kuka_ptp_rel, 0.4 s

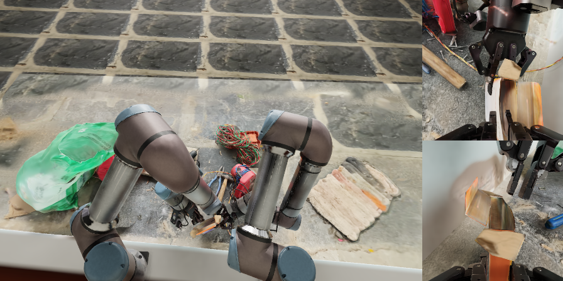R joints 73 -27 142 -167 -53 38, 243 -52 91, -29 71 -64, 93 37 0, 27. L joints 39 -50 125 -3 114 15, 244 20 166, -14 -47 -87, -92 -28 29, 13. Camera -93 -15 1308, 57 -1 -82, 1 -100 2

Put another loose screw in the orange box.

R: GRIP(0.0)
L: PTP_REL {A1 2.18, A2 -0.52, A3 -0.97, A4 2.44, A5 0.64, A6 2.30}
L: GRIP(13.6)
